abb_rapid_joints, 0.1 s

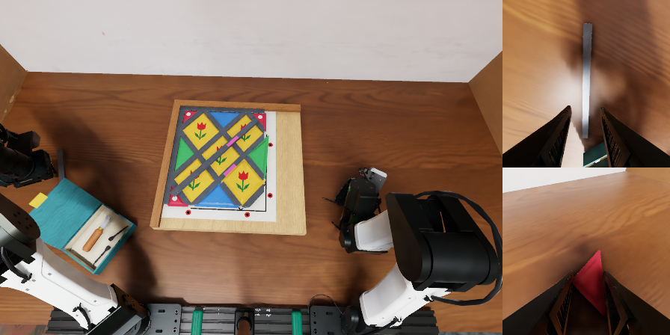R joints 0 107 19 53 23 15, 352 -327 13, 74 -41 -53, -48 -88 0, 40. L joints 41 119 93 -55 5 21, 335 533 79, 17 7 -98, 36 -93 0, 38. Camera 48 -1 751, 43 -1 -90, 1 -100 2
T_ROB_R: MoveAbsJ [0.1,107.2,19.2,52.8,22.8,14.9], vmax, fine, tool0;
T_ROB_R: g_MoveTo 40.3;
T_ROB_L: MoveAbsJ [41.1,118.9,93.2,-55.1,4.5,20.6], vmax, fine, tool0;
T_ROB_L: g_MoveTo 38.3;

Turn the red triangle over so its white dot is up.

T_ROB_R: MoveAbsJ [0.1,106.2,19.2,51.9,22.8,14.9], vmax, fine, tool0;
T_ROB_R: g_MoveTo 35.7;
T_ROB_L: g_MoveTo 38.5;
